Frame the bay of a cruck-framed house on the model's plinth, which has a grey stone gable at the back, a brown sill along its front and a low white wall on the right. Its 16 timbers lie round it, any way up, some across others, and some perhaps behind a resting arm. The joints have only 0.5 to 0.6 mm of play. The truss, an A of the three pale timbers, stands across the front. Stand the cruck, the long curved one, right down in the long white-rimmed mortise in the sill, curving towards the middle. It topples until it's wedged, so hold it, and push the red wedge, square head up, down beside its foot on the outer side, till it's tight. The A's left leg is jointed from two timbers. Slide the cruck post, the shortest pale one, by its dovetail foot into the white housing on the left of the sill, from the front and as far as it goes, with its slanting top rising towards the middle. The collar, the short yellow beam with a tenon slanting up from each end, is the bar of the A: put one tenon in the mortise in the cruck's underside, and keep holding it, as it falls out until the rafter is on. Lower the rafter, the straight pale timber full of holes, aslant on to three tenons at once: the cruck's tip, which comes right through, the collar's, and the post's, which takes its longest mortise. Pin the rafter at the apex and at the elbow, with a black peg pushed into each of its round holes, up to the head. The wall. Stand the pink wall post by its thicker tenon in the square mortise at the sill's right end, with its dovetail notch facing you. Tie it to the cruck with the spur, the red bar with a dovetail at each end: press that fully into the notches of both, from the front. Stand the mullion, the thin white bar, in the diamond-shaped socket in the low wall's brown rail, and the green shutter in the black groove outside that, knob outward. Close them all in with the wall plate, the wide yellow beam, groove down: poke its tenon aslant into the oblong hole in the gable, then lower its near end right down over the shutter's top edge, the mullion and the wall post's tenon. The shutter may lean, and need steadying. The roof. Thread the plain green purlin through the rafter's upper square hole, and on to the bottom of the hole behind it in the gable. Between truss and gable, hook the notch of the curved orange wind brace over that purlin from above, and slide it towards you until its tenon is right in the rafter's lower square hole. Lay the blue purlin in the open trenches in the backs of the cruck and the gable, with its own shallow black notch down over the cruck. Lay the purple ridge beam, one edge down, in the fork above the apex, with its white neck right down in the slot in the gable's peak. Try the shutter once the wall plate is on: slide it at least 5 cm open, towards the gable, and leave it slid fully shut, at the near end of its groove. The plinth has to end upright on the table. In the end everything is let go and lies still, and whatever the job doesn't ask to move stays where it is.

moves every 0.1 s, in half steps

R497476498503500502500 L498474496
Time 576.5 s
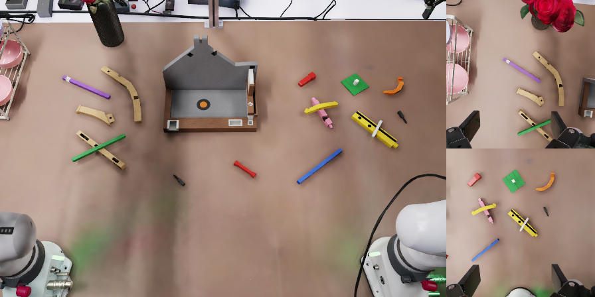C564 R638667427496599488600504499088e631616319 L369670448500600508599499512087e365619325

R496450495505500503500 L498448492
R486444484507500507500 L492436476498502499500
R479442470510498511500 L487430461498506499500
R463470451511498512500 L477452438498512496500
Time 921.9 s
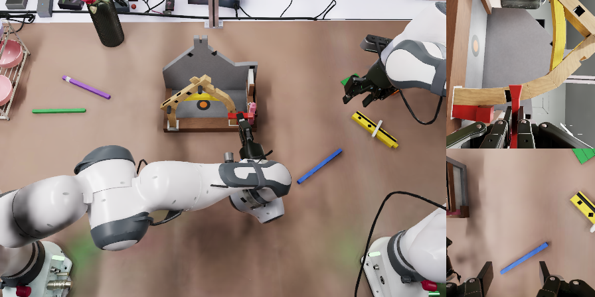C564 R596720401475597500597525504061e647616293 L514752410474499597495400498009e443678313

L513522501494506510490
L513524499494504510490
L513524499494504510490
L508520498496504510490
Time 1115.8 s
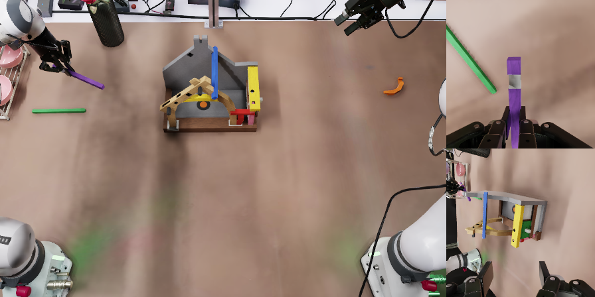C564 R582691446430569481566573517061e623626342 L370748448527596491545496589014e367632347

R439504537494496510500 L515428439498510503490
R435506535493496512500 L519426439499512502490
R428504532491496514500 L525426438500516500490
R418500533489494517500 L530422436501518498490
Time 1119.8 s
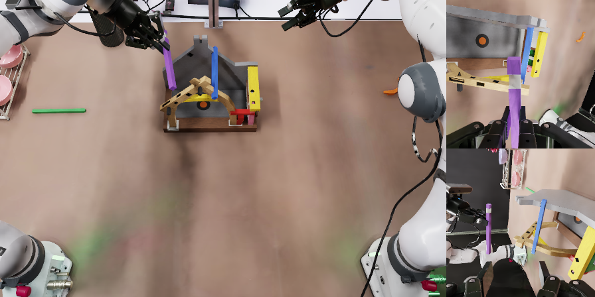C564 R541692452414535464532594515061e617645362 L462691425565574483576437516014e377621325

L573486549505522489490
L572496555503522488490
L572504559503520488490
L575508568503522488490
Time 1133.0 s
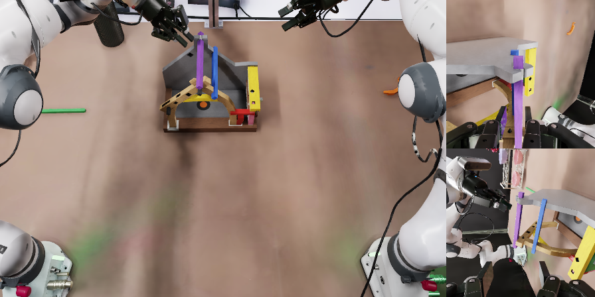C564 R541692452414535464532594515061e617645362 L474706445568568474571430503026e385641352

L503502502
L503502502
L503500502
L503500502
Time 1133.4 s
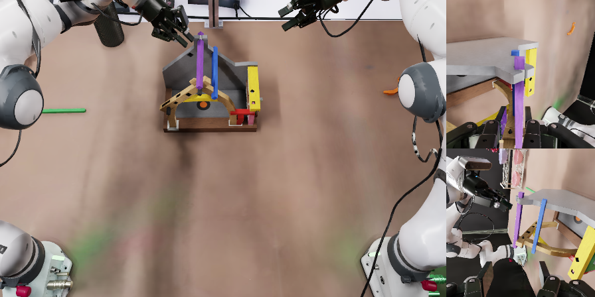C564 R541692452414535464532594515061e617645362 L475706445568568474571430503026e385641353

hold
hold
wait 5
R503476499 L488492504504492509500
R508450498 L475484510505482518500
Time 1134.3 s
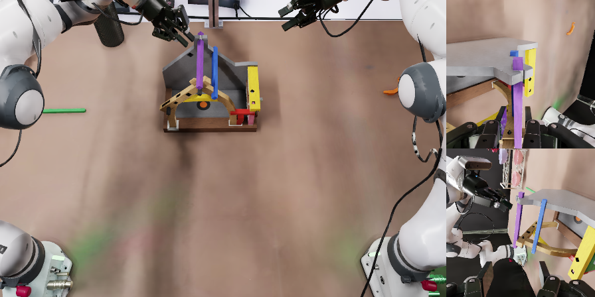C564 R541691452414535464532594516061e617644361 L475706446568569474571430503026e385641352

R526440493501502498500 L459478512508470529500
R544436490501502494500 L446472511512460538500
R571452485502508482500 L438476501513458539500
R591474479501512472500 L434484489512458538500
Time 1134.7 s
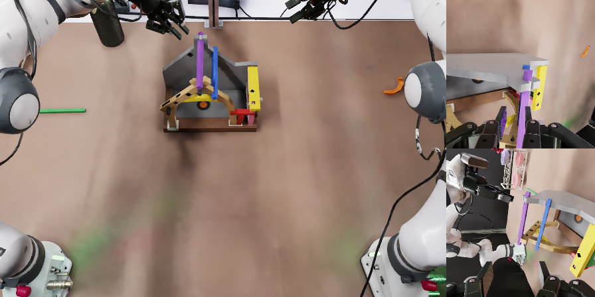C564 R547684452415540466535592519061e619641358 L470703450559579488580442512026e386637348

R583488477498512473500 L439494481510466530500
R582500471499514471500 L437506479506468528500
R583512469500514469500 L435514480507468526500
R582520471501516468500 L433518482507468526500
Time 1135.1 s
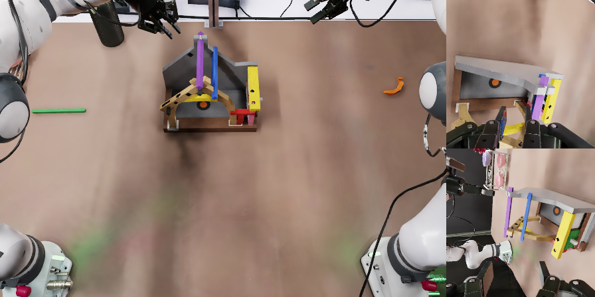C564 R560683449420552470548586519061e621634351 L463703450549587498585452522026e386631341

R585524471502518466500 L433518479509468527505
R586524472503518464500 L431518475509468527506
R587524470503518464500 L430518472509468527505
R587526470505518465500 L427522470510468525500
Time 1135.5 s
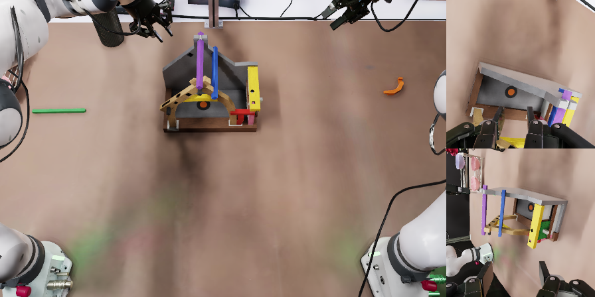C564 R574687446428565477563576518061e623628344 L456707450537593507587463533031e385628336

R587528470505518465500 L423526468510468525500
R588530468504518467500 L421528467510468525500
R559520473503514476500 L439518469508476517500
R558520475503514476500 L440520467507476516500
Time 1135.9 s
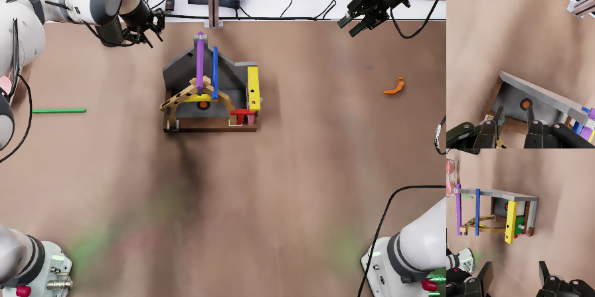C564 R587691442437576482574565517061e625623336 L448711449524596514586472543031e384625331

R564524477505516473500 L435522468507476519500
R579530476506516468500 L426530468509472522500
R558520480503514476500 L443520471509478515500
R560520476505514477500 L443524467509478515500
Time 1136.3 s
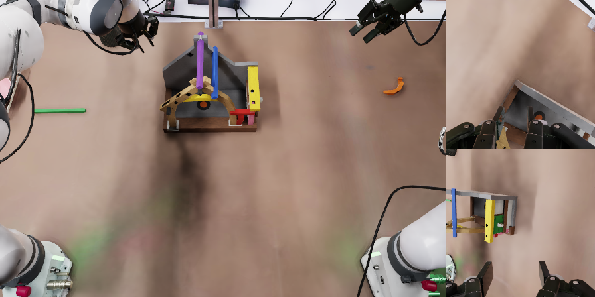C564 R597695440446583487582555515061e627620330 L440716448512598519583480552031e384623329

R566524478504516474500 L437526465508478517500
R579530476507516469500 L426532463511474521500
R555520480505514477500 L443522467509480513500
R556522479505514477500 L444526465509480513500
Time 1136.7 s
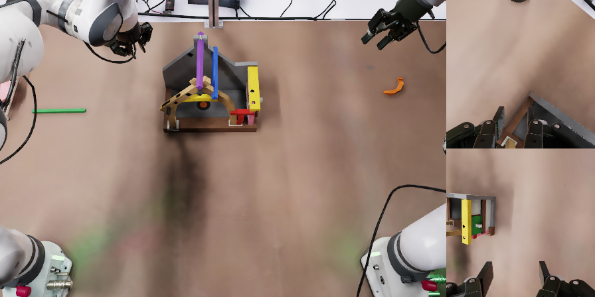C564 R608700437456590491589544512061e629618325 L432721446500598522579487560031e384623327

R562528480506516475500 L438528463509478515500
R575536479507516469500 L429536463511474521500
R554524482507514478500 L447526464509482513500
R549530481507512481500 L445528463509480513500
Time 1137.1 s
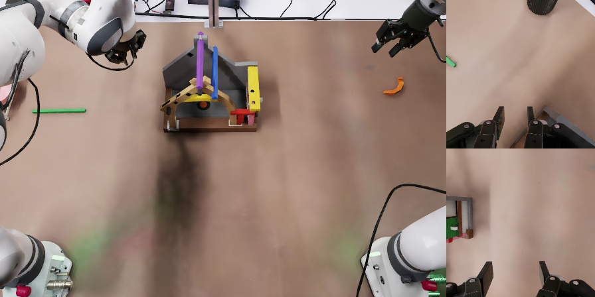C564 R618705435467594495594533509061e631617321 L425726445487596524573493568031e384622327

R551538483506512483500 L438532463509478515500
R556546483506512480500 L431536464510476518500
R545560485504510486500 L427544459511472521500
R534568488504508490500 L423550457510470525500
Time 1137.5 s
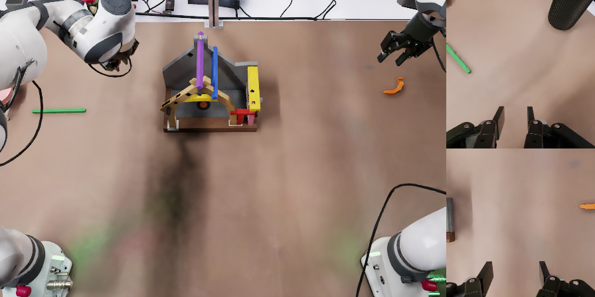C564 R625714433474596497596526506061e632616319 L415732443474593526564497576031e384622326

R523560493503506495500 L433546460508474521500
R518538497503504495500 L432550462507472523500
R514516504 L427556466507470526500
R511500509 L436548470507474523500
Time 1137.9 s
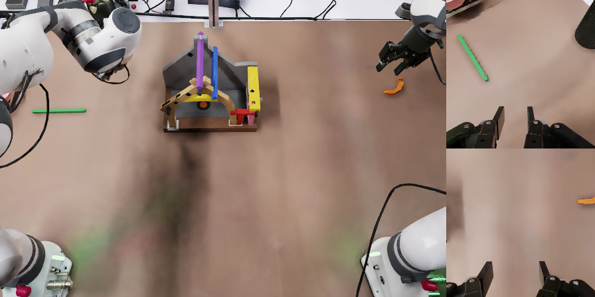C564 R626720431475597498597525504061e632616319 L406739439459588524553501585031e386624328

R510494511 L435554471507472526500
R510494511 L431556471508470529500
R508496510 L445544475507476523500
R506496506 L443546478509474527500
